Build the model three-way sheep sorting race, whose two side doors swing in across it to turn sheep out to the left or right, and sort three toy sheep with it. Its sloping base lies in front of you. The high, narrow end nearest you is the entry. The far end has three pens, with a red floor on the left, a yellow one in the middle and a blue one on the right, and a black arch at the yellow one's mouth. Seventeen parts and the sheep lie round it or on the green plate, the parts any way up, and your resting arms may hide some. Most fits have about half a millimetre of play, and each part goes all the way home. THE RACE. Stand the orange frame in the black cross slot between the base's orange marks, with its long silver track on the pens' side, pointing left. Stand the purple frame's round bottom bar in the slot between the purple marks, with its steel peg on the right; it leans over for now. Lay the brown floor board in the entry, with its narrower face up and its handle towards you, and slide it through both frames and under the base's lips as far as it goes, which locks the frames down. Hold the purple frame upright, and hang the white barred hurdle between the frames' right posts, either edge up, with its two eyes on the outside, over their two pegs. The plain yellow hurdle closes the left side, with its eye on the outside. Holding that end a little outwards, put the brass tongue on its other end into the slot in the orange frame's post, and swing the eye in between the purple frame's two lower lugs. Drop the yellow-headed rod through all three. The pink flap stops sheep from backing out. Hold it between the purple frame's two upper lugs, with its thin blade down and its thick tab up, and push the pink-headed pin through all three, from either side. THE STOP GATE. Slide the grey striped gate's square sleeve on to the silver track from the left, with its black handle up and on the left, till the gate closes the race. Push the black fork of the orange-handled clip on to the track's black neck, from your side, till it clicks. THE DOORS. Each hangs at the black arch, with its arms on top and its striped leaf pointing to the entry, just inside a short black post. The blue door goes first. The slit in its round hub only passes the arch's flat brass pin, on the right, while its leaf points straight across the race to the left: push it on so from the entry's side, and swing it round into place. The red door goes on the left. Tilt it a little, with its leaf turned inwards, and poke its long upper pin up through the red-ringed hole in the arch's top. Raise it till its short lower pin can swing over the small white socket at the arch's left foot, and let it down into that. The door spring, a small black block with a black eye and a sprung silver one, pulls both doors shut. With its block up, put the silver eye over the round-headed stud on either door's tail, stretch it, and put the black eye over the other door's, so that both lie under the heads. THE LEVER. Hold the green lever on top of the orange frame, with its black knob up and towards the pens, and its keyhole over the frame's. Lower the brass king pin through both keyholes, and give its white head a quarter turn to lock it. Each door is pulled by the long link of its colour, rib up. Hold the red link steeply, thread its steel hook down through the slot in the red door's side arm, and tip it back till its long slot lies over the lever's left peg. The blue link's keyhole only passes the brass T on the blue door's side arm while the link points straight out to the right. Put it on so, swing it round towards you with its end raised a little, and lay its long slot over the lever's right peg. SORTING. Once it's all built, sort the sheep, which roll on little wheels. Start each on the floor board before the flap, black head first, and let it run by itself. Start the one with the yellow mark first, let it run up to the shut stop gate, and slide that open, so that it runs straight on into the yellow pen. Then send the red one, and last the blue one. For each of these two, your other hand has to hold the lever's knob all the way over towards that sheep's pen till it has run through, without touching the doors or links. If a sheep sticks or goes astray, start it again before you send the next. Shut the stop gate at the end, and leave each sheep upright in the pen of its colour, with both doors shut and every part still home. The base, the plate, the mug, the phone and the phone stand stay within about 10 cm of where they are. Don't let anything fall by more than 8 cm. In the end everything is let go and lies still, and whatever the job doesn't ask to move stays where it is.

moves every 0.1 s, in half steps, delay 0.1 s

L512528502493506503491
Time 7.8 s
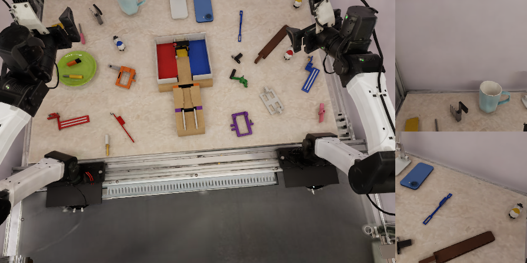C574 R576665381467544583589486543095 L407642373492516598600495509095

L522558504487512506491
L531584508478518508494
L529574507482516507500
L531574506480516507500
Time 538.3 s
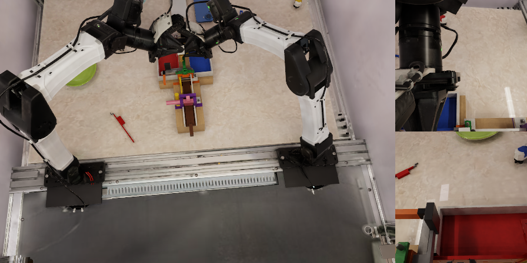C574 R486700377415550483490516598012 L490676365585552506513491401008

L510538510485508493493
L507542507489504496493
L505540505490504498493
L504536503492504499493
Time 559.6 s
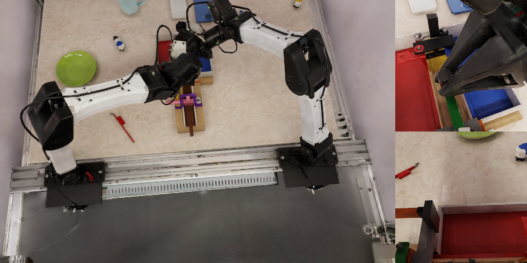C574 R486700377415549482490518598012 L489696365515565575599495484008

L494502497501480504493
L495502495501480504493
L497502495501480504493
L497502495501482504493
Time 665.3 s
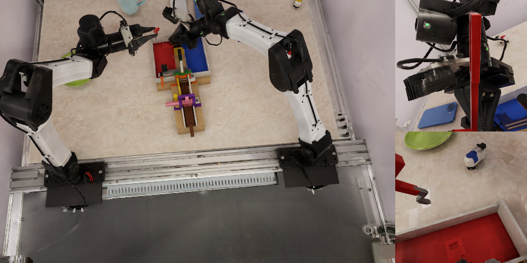C574 R475703393415553501512518598000 L468684387594509534527544414017

L521524498487508495490
L518518499492508497490
L518518501496508497490
L518518503496506497490
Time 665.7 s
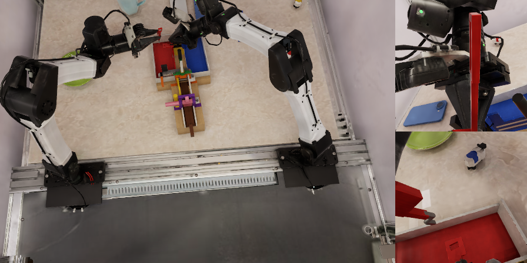C574 R475703393415553501512518598000 L470686387594509533527539412017

L518522501496506497490
L518520499496506499490
L515514497498506500490
L511508498
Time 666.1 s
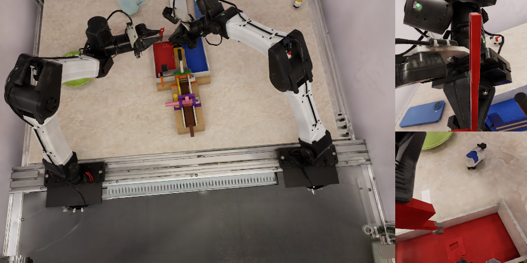C574 R475703393415553501512518598000 L471688388594509532526538411017

L509508496
L509510496
L507510495
L507510495
L505506497
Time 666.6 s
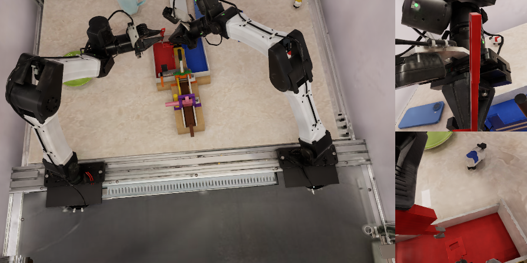C574 R475703393415553501512518598000 L472689388594509531526538411017

L503502496
hold
hold
hold
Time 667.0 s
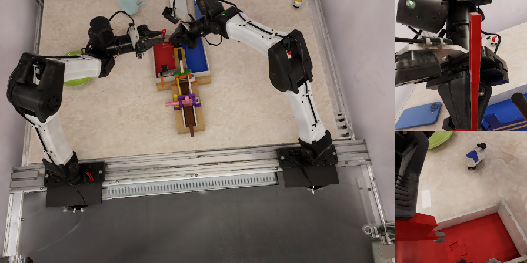C574 R475703393415553501512518598000 L472690388595509530525538411017

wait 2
L500502502
hold
L502502502
L502504502
L502504502
L502504502
L501504504
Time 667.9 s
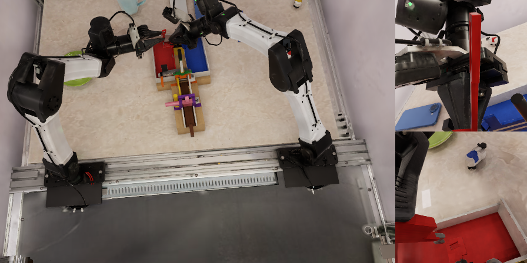C574 R475703393415553500512519597000 L472690388595509530524538411017

L501504504
L501506504500500498490
L501508504
L501508504
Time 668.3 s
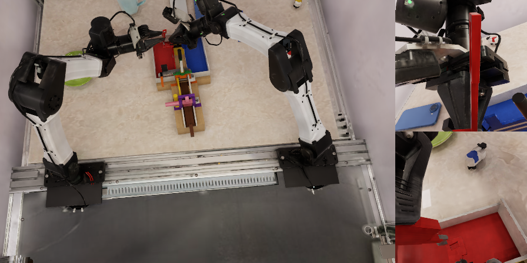C574 R475703393415553500512519597000 L473691388595509530524538411017

L501506504
hold
L502500502
hold
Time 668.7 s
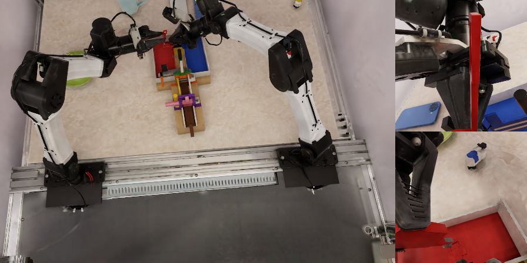C574 R475703393415553500512519597000 L473692389595508530525538411017

L500502500
L500504500
L500504502
L500504502
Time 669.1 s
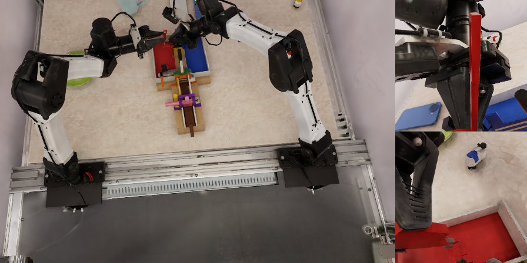C574 R475703393415553500512519597000 L473692389595508530525538411017

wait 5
L498500500
L496500499
hold
hold
hold
L496502501
L498502502
L498504500
L500504500
